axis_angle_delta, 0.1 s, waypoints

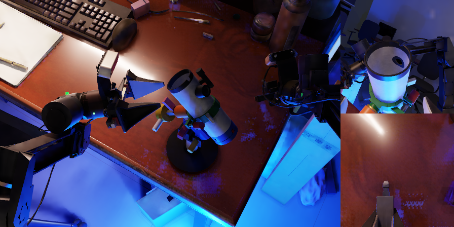R 531 -231 49, 57 32 -76, 35 -93 -14, 15. L 382 51 258, 5 -98 22, -90 5 42, 73. Camera 2 -4 879, 48 4 -88, 2 -100 -3

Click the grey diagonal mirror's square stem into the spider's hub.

right position: 0.0 2.2 0.5; rotation: 0.72 0.45 -0.53 15.6; gripper: 0.0
left position: 0.0 0.0 0.1; rotation: -0.68 -0.62 -0.40 0.4; gripper: 7.4
